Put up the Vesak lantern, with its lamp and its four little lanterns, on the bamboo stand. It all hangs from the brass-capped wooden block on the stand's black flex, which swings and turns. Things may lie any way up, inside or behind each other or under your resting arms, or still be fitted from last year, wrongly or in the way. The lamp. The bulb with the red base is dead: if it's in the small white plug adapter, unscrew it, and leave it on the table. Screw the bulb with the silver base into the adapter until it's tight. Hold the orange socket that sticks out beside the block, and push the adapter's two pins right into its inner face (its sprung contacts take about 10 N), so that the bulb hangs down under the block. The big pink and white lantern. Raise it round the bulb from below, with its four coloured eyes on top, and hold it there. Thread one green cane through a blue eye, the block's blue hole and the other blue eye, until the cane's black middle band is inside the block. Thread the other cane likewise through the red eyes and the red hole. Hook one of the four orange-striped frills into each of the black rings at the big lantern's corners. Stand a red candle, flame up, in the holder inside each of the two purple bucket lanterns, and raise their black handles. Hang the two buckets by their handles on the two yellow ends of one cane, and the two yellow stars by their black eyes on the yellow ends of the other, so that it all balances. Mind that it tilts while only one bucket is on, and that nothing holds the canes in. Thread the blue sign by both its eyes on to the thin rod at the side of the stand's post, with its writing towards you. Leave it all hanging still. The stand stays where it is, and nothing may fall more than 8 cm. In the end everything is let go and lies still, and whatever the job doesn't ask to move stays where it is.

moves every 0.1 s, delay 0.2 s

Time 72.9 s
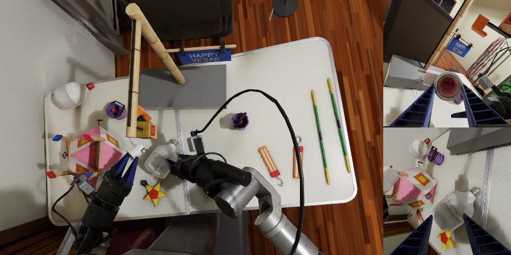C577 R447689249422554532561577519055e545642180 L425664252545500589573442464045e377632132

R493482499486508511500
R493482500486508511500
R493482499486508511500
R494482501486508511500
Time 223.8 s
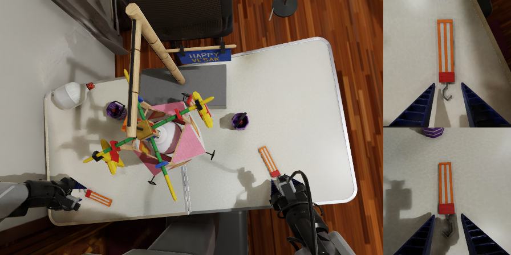C577 R538721231476577559591497541047e565610153 L348718210526595482465492407047e327597182

R497505504 L503506499
R497505503 L503506499
R497505503 L503506499
R497505503 L502505499
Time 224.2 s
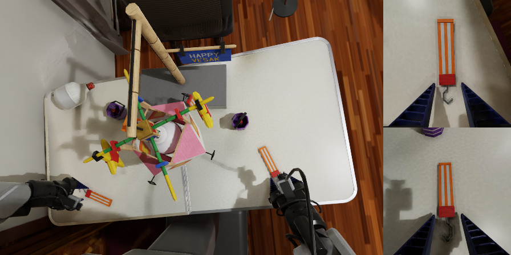C577 R537723232476577559591497541047e564612154 L349721210526595483465492407047e328599182

R498503502501500500460 L501503499500499500460
R499501500501500500460 L501501500500499500460
R499500500500500500466 L501501501500500500466
R500500500500500500471 L501501500500500500471
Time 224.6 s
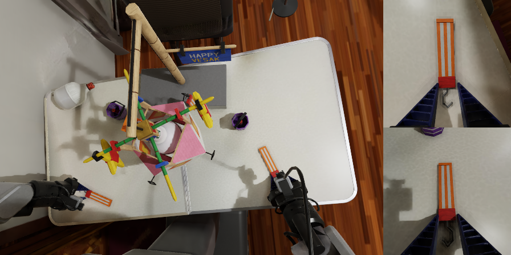C577 R537724233476576560591497541029e564613155 L349722210526595483465492406029e328600182

R499500500500500500471 L501501500500500500471
R499500500500500500471 L501501500500500500471
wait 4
R499493500 L501486500
R499486500 L501472500
R499478501 L508469502499494498490
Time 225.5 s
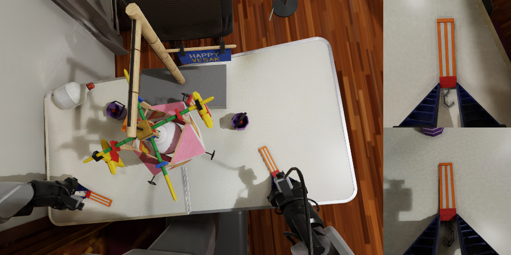C577 R537723233476577560591497541029e564612154 L349720209526595482465492407029e328598182

R499473501 L518475502496488495490
R495475502496503502490 L523485503495485493490
R492480503493505503490 L523492504495484493490
R489484504492506503490 L523495503493483492490
